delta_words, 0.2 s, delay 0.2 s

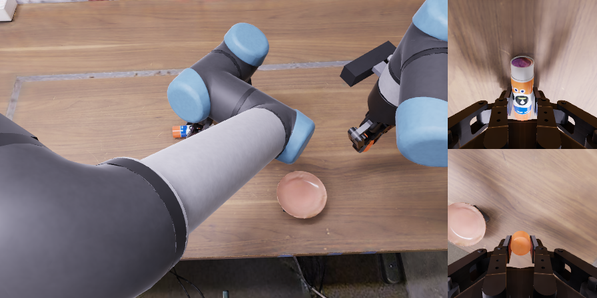R 256 587 316, 0 100 0, 84 0 55, 25. L -75 729 422, -39 92 -4, 8 0 -100, 25. Camera 752, 0 89 45, 100 1 0

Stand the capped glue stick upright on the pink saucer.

R right 0 close 24 L right 3 up 33 near 3 tipright 3 close 25
